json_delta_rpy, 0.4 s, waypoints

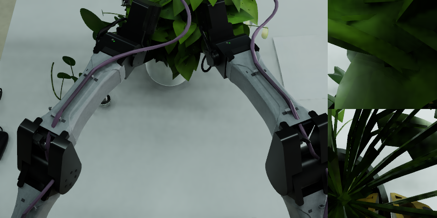R 610 -98 161, 76 12 -64, 4 -99 -15, 12. L 611 48 165, 79 -3 -62, 2 -100 7, 13. Camera -4 -4 876, 48 0 -88, 0 -100 0

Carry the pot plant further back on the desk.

{"right": {"position": {"x": 0.8, "y": -7.9, "z": -34.9}, "rotation": {"roll": -1.1, "pitch": 0.6, "yaw": -2.7}, "grip": 0.00}, "left": {"position": {"x": -0.8, "y": -7.8, "z": -41.0}, "rotation": {"roll": -2.5, "pitch": 2.3, "yaw": -1.7}, "grip": 0.00}}
